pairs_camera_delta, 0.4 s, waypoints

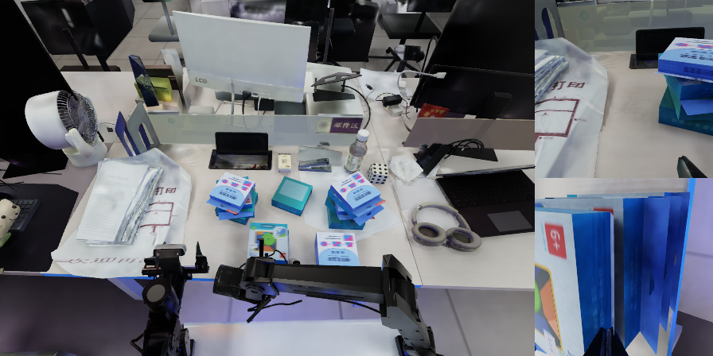R -14 241 757, 6 5 100, -5 100 -5, 2. L -243 192 773, -6 -67 74, 100 0 7, 88. Camera 858, -2 -63 -77

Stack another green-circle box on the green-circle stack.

R: position x=+6 y=+5 z=+2 rotation rx=-1.0 ry=+1.6 rz=-1.3 grip=-2 | L: position x=+0 y=+0 z=+0
